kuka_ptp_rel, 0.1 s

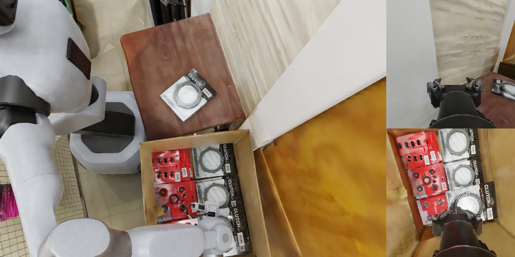R joints -120 -41 45 77 37 -6 -54, 465 -512 -34, 0 -9 -100, 100 -7 0, 11. L joints 101 -61 -72 -134 -41 34 21, 418 331 154, 92 -26 -30, -27 -96 1, 90. Camera 422 -354 976, 0 22 -98, 100 -2 0

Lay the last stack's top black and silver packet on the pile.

R: PTP_REL {A1 4.19, A2 -0.12, A3 -0.49, A4 3.00, A5 0.02, A6 -1.50, A7 -1.97}
R: GRIP(0.0)
